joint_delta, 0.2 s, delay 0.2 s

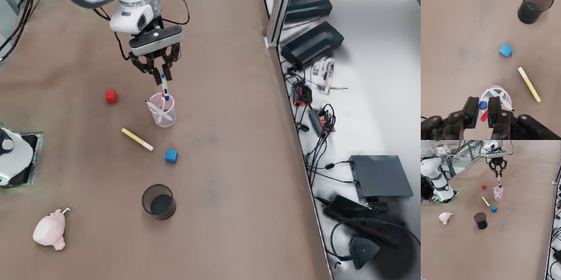R joints 21 2 -6 -119 -12 122 90, 549 111 262, 7 -16 -98, -92 -38 -1, 12. Camera 648 -402 863, 3 45 -89, 100 -7 0

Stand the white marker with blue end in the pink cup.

R502523504488498530514488
